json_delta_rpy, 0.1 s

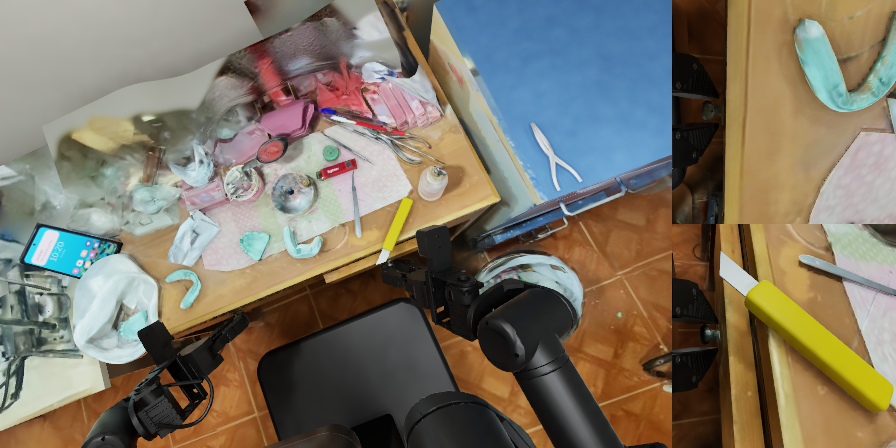R 224 -243 -71, 43 37 -82, -1 -91 -42, 23. L 242 127 -65, 34 -32 -88, 1 -94 34, 24. Camera 178 -237 769, 22 9 -97, -36 -92 -16

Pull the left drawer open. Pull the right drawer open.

{"right": {"position": {"x": 0.1, "y": -0.3, "z": -0.5}, "rotation": {"roll": 0.1, "pitch": 0.0, "yaw": 0.3}, "grip": 0.00}, "left": {"position": {"x": -0.9, "y": 0.9, "z": -1.2}, "rotation": {"roll": 0.3, "pitch": 0.2, "yaw": 0.1}, "grip": 0.00}}
